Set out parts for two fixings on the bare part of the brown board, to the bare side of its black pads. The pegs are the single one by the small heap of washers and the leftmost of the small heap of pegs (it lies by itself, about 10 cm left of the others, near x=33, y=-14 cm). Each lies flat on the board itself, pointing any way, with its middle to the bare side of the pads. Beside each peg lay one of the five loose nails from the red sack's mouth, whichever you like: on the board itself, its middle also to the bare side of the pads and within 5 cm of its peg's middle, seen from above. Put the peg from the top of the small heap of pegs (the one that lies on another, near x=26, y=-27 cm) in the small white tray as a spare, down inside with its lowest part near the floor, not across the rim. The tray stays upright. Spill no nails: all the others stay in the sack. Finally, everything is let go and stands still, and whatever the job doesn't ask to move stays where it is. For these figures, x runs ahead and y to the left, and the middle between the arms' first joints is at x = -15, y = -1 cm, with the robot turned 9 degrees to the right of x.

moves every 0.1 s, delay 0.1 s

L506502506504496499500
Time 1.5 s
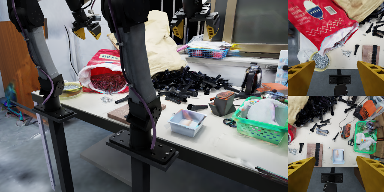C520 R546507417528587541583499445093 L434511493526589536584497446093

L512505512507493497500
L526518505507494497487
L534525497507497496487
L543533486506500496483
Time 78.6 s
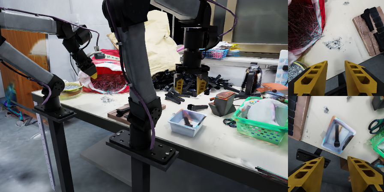C520 R540552398500600500600500492050 L442553464543587524550499414035

hold
hold
hold
hold
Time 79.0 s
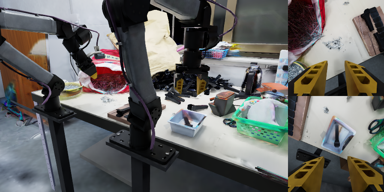C520 R540552398500600500600500492050 L442553464543587524550499414035

hold
hold
hold
hold
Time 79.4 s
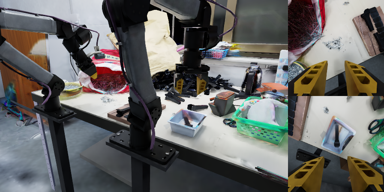C520 R540552398500600500600500492050 L442553464543587524550499414035

hold
hold
hold
hold
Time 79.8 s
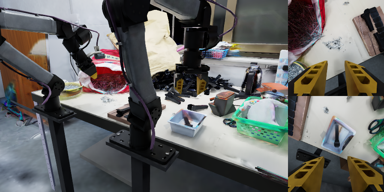C520 R540552398500600500600500492050 L442553464543587524550499414035

done
